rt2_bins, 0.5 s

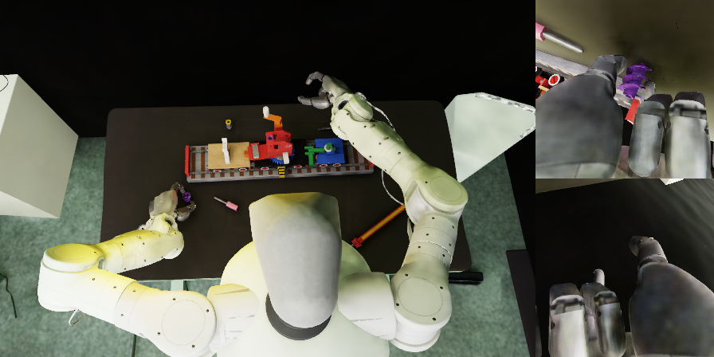R 660 -97 177, 32 70 -64, -87 49 10, 53, tips -37 -65 203, -34 -125 203, -15 -76 99, 4 -80 92, 22 -87 79. L 389 309 16, 30 -40 -87, 81 58 1, 37, tips -36 82 196, -34 127 195, -12 79 97, 5 80 91, 24 86 80. Camera 3 52 1301, 32 -1 -95, -7 -100 -1

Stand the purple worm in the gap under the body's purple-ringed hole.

0 128 128 128 128 128 128 109 128 128 128 128 128 128 128 128 128 128 128 128 128 128 128 128 128 128 128 128 129 225 131 133 126 130 123 126 128 128 128 128 128 128 128 128 128
